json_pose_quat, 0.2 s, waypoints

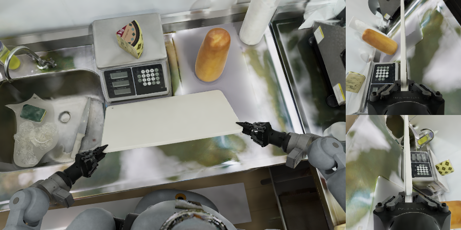R 390 -158 425, 34 82 -46, 61 18 77, 15. L 242 299 431, 73 -49 -47, -62 -18 -76, 15. Camera 87 41 1405, 30 4 -95, 13 -99 0
{"right": {"position": [0.390, -0.158, 0.425], "rotation": [0.032, -0.373, -0.769, -0.519], "gripper": 0.015}, "left": {"position": [0.242, 0.299, 0.431], "rotation": [0.116, -0.584, 0.629, -0.500], "gripper": 0.015}}

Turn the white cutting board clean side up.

{"right": {"position": [0.371, -0.162, 0.398], "rotation": [0.015, -0.361, -0.769, -0.528], "gripper": 0.000}, "left": {"position": [0.223, 0.289, 0.407], "rotation": [0.153, -0.574, 0.636, -0.494], "gripper": 0.000}}
